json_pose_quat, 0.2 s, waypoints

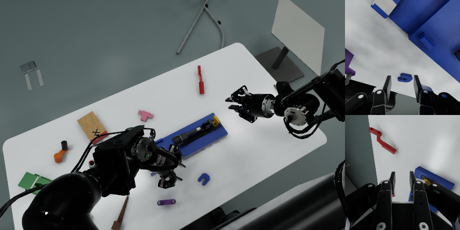R 407 -210 115, 65 24 -72, -72 -10 -68, 29. L 279 65 65, -26 -40 -88, 72 -69 10, 41. Camera 136 167 847, 40 -20 -89, -45 -89 0
{"right": {"position": [0.407, -0.210, 0.115], "rotation": [0.323, -0.718, 0.588, -0.188], "gripper": 0.029}, "left": {"position": [0.279, 0.065, 0.065], "rotation": [0.138, 0.896, 0.371, -0.200], "gripper": 0.041}}

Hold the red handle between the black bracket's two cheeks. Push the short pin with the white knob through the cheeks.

{"right": {"position": [0.425, -0.219, 0.110], "rotation": [0.324, -0.760, 0.511, -0.236], "gripper": 0.030}, "left": {"position": [0.288, 0.127, 0.065], "rotation": [0.090, 0.891, 0.405, -0.187], "gripper": 0.042}}
